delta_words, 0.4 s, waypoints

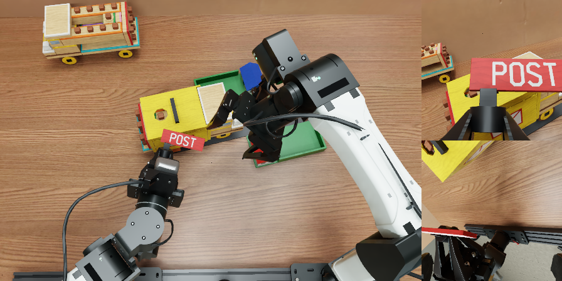R 40 633 230, -58 80 -12, 76 48 -44, 93. L -89 670 209, 15 18 97, 97 18 -18, 23. Camera 899, 0 94 34, 100 0 0

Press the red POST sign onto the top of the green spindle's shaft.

R down 5 away 2 tipright 1 open 1 L right 53 down 10 away 2 tipaway 11 cw 17 tipleft 17 close 23
